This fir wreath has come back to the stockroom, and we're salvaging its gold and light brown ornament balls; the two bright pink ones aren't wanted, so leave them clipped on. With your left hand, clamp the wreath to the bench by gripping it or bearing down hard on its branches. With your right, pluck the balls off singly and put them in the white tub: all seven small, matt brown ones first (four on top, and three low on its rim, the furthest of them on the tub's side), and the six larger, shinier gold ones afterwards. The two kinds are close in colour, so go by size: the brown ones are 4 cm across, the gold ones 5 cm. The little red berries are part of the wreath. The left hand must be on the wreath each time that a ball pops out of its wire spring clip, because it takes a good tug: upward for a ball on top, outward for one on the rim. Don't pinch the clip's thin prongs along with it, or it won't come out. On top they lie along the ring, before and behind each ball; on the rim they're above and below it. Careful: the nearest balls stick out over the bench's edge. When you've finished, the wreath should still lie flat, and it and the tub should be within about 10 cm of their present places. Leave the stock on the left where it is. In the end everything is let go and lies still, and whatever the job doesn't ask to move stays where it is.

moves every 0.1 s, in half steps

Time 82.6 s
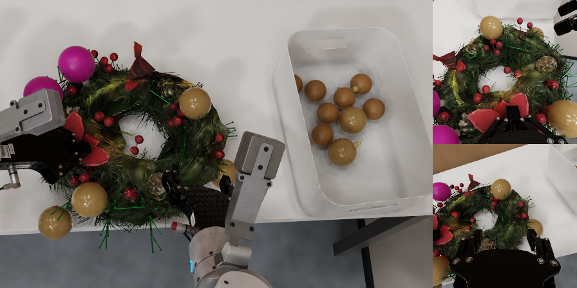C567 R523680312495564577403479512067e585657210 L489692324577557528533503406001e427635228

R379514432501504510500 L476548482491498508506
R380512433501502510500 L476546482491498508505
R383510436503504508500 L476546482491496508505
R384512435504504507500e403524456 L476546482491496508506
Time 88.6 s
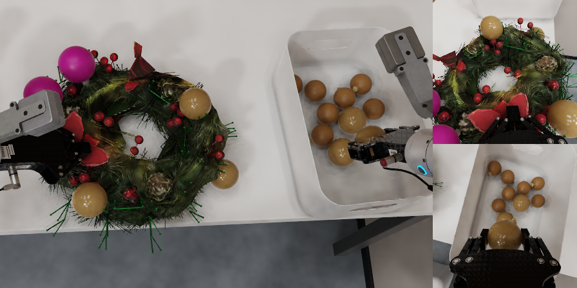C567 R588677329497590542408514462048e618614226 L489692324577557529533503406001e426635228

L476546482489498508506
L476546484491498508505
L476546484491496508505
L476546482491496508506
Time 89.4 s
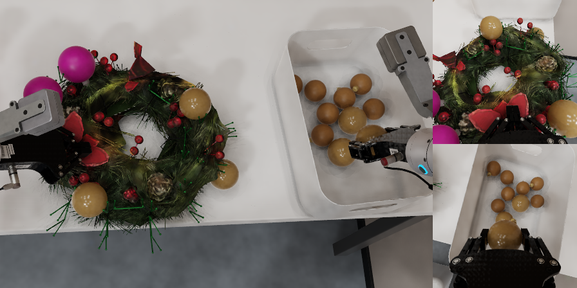C567 R588677329497590543408514463048e618614226 L489692324577557529533503406001e426635228

R507518501 L476546482491496508506
R514534503 L475546483491496508506
R527562501 L476546482491498508506
R531580503 L476546482491498508506
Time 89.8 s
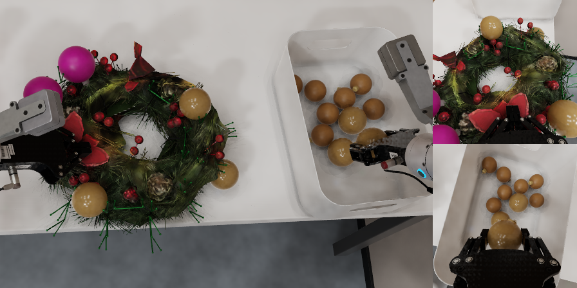C567 R592685330496590544408514463048e617615226 L489692324577557529533503406001e426635228

R534590503 L476546482491498508506
R533588504e483512514 L476546482490498507506
R530580501e482510516 L476546482490498507506
R528570503 L476546484490496510505
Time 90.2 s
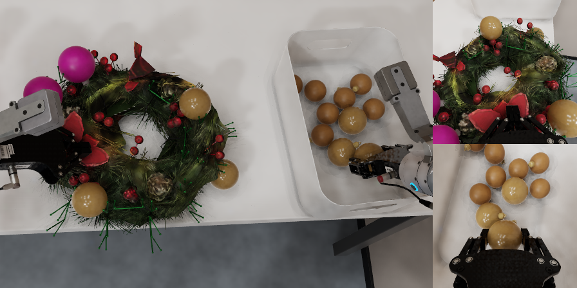C567 R599701332496590543408514463048e615617227 L489692324577557528533503405001e427635228

R518546504 L477546483490496510505
R510532499 L476546482491496508506
R501516499499500499514 L476546482491498508506
R499508499499500499513 L476546482491498508506
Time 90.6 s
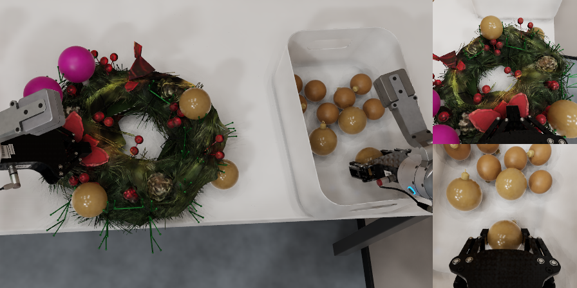C567 R601706332497590543408514463048e613619229 L489692324577557529533503406000e426635228

R497504500499500499511 L476546482491498508506
L476546482491498508506
L476546482491498508506
L476546482491498508506
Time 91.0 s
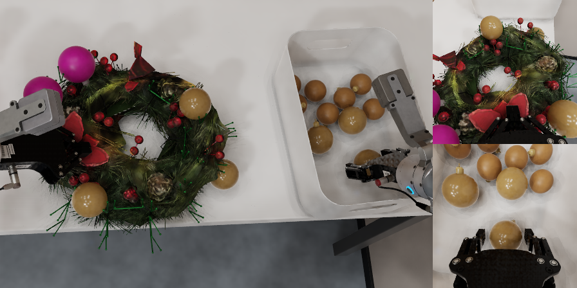C567 R601707332497591542408515463059e613619229 L489692324577557529533503406000e426635228

L476546482491498508506
R496478499501496501500 L476546482491498508506
R492456497503494500500 L476546482491498508506
R489416497507490501500 L476546482491498508506
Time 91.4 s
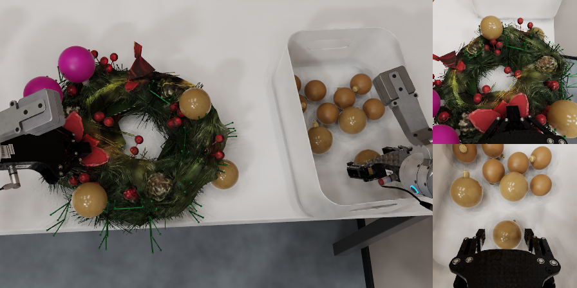C567 R600703331496590543409515461059e614618228 L489692324577557529533503406000e426635228

R479388496508484503500 L476546482491498508506
R458384491511482503500 L476546482491498508506
R432394486511482503500 L476546482491498508506
R402432473511482503508 L476546482491498508506
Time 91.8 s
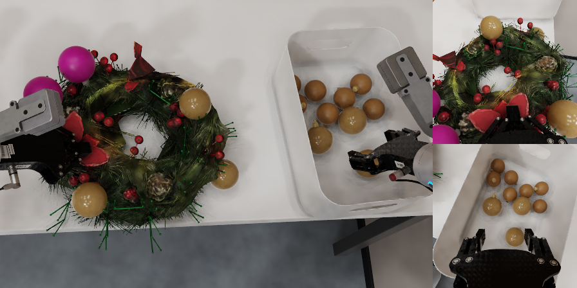C567 R588680329489587548415517451061e621610222 L489692324577557529533503406000e426635228

R387462469511482503508 L476546482491498508506
R377492459507480501505 L476546482491498508506
R377500459507480501500 L476546482491496508506
R373502457507480504500 L476546482491496508506
